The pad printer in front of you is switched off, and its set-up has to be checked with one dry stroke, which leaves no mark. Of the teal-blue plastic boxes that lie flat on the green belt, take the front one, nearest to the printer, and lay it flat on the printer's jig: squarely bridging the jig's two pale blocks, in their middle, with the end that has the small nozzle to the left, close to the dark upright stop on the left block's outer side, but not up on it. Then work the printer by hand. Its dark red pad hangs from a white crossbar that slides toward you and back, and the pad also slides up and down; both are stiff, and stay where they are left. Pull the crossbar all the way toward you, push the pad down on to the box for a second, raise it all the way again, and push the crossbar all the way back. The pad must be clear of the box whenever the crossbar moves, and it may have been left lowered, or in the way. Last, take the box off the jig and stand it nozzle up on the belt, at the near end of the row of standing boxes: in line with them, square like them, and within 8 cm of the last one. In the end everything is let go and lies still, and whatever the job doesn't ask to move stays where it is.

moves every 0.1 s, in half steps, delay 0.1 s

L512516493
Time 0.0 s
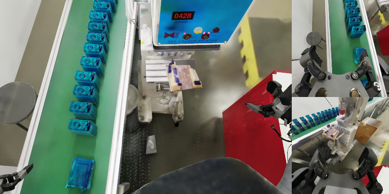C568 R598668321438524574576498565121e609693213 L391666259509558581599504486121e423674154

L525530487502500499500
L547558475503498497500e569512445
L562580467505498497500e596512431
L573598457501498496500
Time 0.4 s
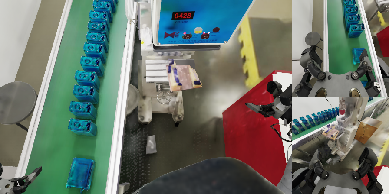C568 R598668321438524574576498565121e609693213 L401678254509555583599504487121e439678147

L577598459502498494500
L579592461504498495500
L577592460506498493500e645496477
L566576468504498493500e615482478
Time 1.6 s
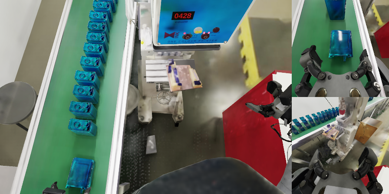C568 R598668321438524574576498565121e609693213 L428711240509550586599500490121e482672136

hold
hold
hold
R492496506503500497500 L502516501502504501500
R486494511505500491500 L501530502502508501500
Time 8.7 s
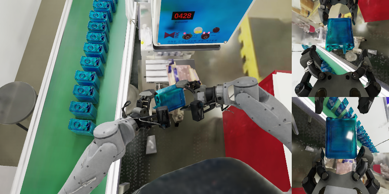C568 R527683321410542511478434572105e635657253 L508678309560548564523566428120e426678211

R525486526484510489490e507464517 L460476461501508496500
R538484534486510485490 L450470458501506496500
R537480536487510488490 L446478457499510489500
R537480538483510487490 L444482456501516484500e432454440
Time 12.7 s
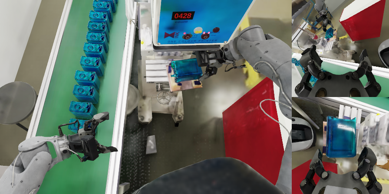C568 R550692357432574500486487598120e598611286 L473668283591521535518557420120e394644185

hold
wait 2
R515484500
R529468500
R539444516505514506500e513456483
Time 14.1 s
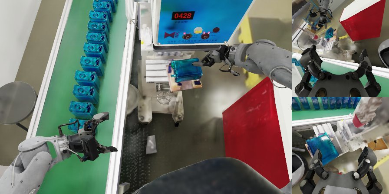C568 R549676373432550554549475584116e607597278 L473668283591521535518557420120e394644185

R463488526511544524500
R461494526510544524500
R461496526510544524500
R456496527510542522500
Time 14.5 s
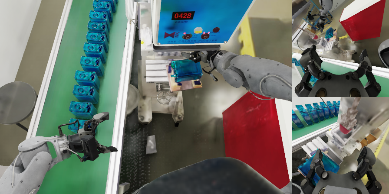C568 R542672382452530583582480554115e606602280 L473668283591521535518557420120e394644185

R456496528510542522500
R454498534510542522494e462560535
R454500541510542522494e452572536
R460502563510542524493
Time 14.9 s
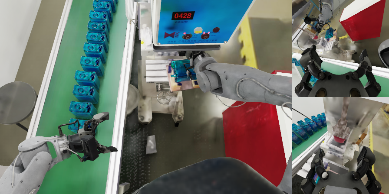C568 R536670389476518595596490527110e597611285 L473668283591521535518557420120e394644185

R460504584510540522500
R470502585509528513494
R475506576504514507495
R490504553501506502500
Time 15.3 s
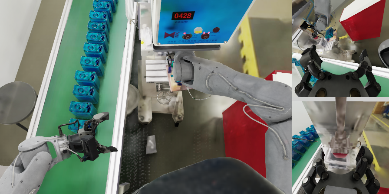C568 R531670406494512599600500506103e582623290 L473668283591521535518557420120e394644185

R495500530
R498500512500500500460
R501500504500500500460e502510501
R500502500500500500471
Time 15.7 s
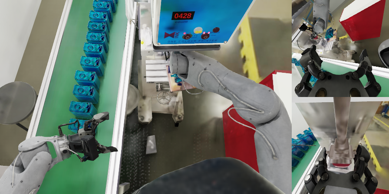C568 R531670410495511599600499505081e577627290 L473668283591521535518557420120e394644185

R500502500500500500479
R498502499500500500480
R498502499500500500480
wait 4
R499502475
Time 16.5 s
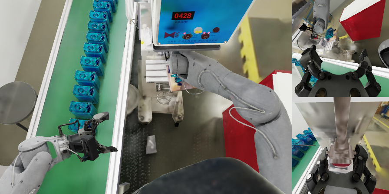C568 R531670409496511599600499504081e580626290 L473668283591521535518557420120e394644185

R501502448
R501502421
R501502406
R500502402
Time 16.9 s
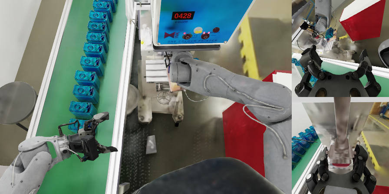C568 R531670396496510599600499504081e587624290 L473668283591521535518557420120e394644185

R500502402
R501502400
R501502400
R501502415
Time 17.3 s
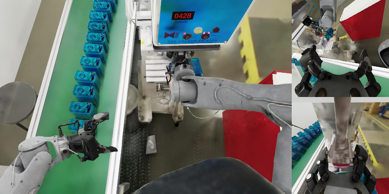C568 R532670375496511599600499504080e598623288 L473668283591521535518557420120e394644185

R499502427
R499502448
R498502464e503482497
R499502477e496476501
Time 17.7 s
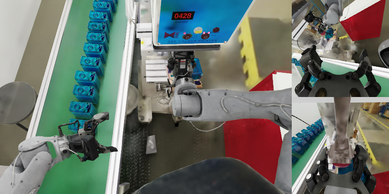C568 R532670366496511599600500504080e601623287 L473668283591521535518557420120e394644185

R499500483
R497500489
R498502493
R498502493
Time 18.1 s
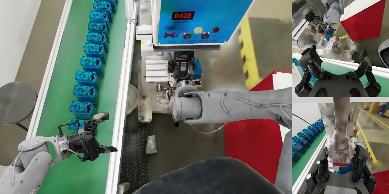C568 R532670365496511599600500504080e601621287 L473668283591521535518557420120e394644185

R498500493
R498500493e498490499
R498502493
R497500495
R497500495
R497500495
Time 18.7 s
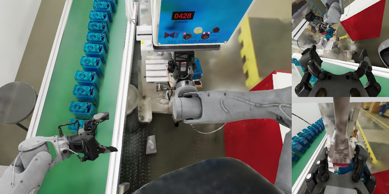C568 R532670365496511599600500504080e600620287 L473668283591521535518557420120e394644185

R498502493
R498500491
R499516489e485486502
R499530489e477488506
R499544489
R499558489492498498490
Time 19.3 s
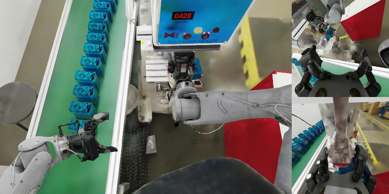C568 R532672365496507600600501504080e597619288 L473668283591521535518557420120e394644185

R499562489492498498490
R499560489492498498490e473502506
R502554488492500498490e471494506
R502548486490500497490
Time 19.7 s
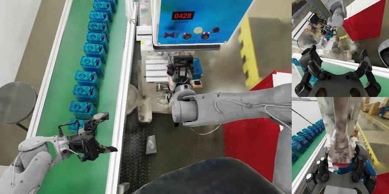C568 R532676365496506600600501504080e594620289 L473668283591521535518557420120e394644185

R503550484490498497490
R503554482488498498490
R503554482486500498490e484502504
R503554482486500498490e484500504
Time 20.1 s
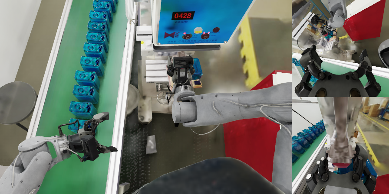C568 R532676365495504600600502505081e593620289 L473668283591521535518557420120e394644185

R503552484487500496490
R503552482485500495490
R503552482485500495490
R503552482484500497490
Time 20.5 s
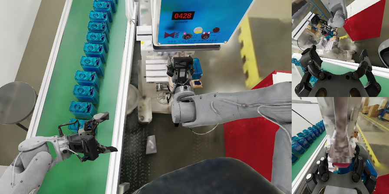C568 R532676365496504600600501504081e591619289 L473668283591521535518557420120e394644185

R503552482484498497490
R503552482484498497490
R503552482484500497490
R503552482484500497490
R503552482484500497490
R503552482486500498490
R503552482486500498490
R503552482484500497490
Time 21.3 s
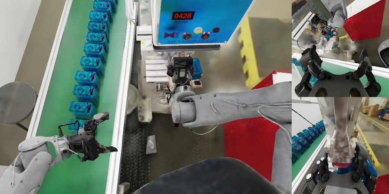C568 R532676365495504600600501505080e592618289 L473668283591521535518557420120e394644185

R503552482484500497490
R503552482484500497490
R503552484484500497490
R503552482484500497490
R503530490484500497490
R501508498484500497490
R501488504488500498490
R498466512
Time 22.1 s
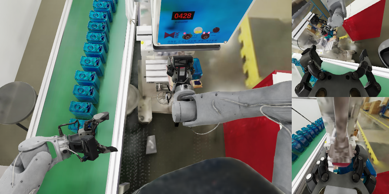C568 R532677365496512599600500505081e592615288 L473668283591521535518557420120e394644185

R499444516e495446490
R498422520506500500490e492438485
R498412520513500500490
R498412520516500503490
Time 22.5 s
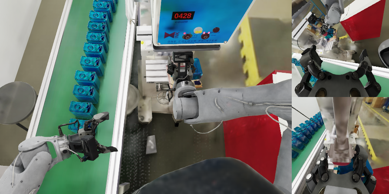C568 R532674364496519598600499505081e591608287 L473668283591521535518557420120e394644185

R498420520516500503490
R498424520516500503490e488456486
R497428522515500505490e481456488
R497432522516500503490
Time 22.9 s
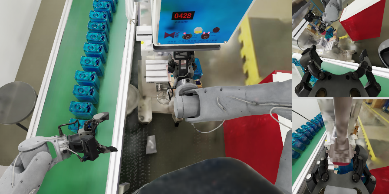C568 R532671364495520598600499505080e590604286 L473668283591521535518557420120e394644185

R499434523518500503490
R497434522518500503490
R501450519518502503490
R502466513518502503490
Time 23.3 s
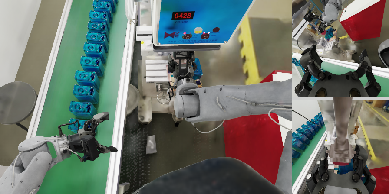C568 R532671364495518598600499505080e588602285 L473668283591521535518557420120e394644185

R503482509516500503490e487504502
R505498506512500502490e484506504
R505498506508502500490
R507498506
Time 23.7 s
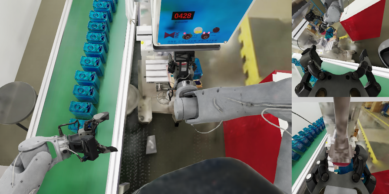C568 R532670365494511599600500506080e587603286 L473668283591521535518557420120e394644185

R505498506
R505498506
R505498506
R505498506
R505498506
R505498506
R505498531
R504498557
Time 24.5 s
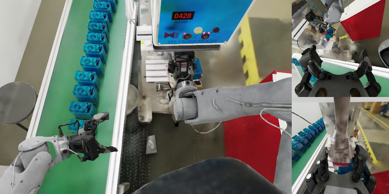C568 R532670368495512599600500506080e585604287 L473668283591521535518557420120e394644185

R501498580
R500498590
R501498594
R499498594
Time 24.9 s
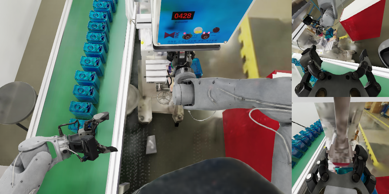C568 R532670383495512599600500505080e581607288 L473668283591521535518557420120e394644185

R499498594e478540510
R498498591e476548511
R498498583
R498498575
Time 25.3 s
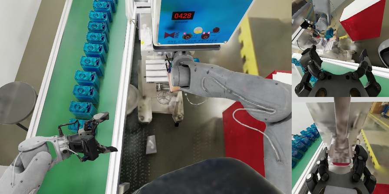C568 R531670402495512599600499505080e575615289 L473668283591521535518557420120e394644185

R499498552
R498498533
R499500516
R500500506
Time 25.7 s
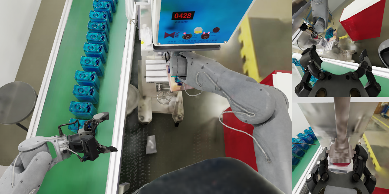C568 R531670408496511599600499505080e572619290 L473668283591521535518557420120e394644185

hold
hold
R499500504
R500500508
R500500508
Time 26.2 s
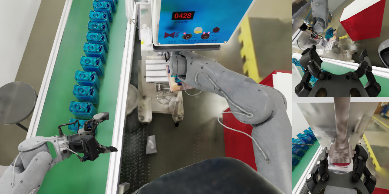C568 R531670409496511599600499504080e571620290 L473668283591521535518557420120e394644185

R498500506
hold
R500500500
R500500500500498500525
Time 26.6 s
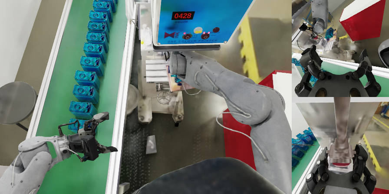C568 R531670409496511599600499504080e570621290 L473668283591521535518557420120e394644185

R500500500500498500525
R502500501500500500519
hold
hold
